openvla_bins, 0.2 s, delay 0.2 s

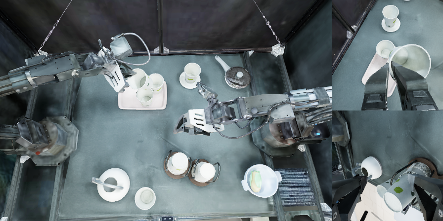R 56 70 638, -63 32 71, 77 19 60, 61. L -116 -133 683, 59 -8 80, 49 83 -28, 1. Camera 838, 1 -34 -94

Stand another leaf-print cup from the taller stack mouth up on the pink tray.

125 141 133 133 161 110 255 121 127 166 111 114 126 0
